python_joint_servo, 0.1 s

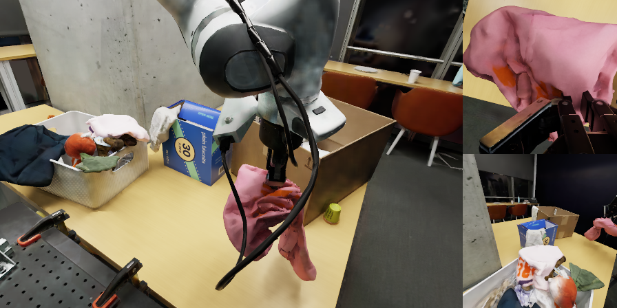R joints -25 20 -6 -112 15 139 24, 575 -305 296, 19 6 -98, 89 41 20, 15. Camera 169 -445 612, 73 43 -52, 54 -84 7
arm.servo_j([-0.429, 0.353, -0.102, -1.951, 0.267, 2.433, 0.427])
arm.gripper.move(0.015)

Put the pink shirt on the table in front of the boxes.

arm.servo_j([-0.448, 0.438, -0.097, -1.915, 0.290, 2.449, 0.387])
arm.gripper.move(0.000)
